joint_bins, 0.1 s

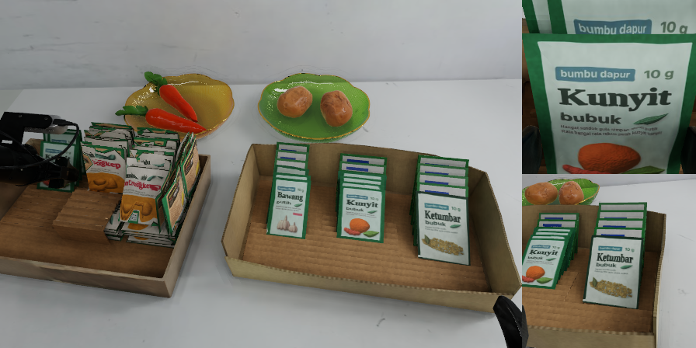R joints 4 -1 2 -1 18 7, 178 -280 140, 96 7 -27, 5 -100 -8, 100. L joints 24 121 -79 -53 26 75, 500 420 38, 61 -11 -78, -17 -99 0, 75. Camera 6 22 530, 70 1 -72, -1 -100 -2

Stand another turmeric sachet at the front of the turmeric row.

128 128 128 128 128 128 255 129 124 127 134 131 122 180
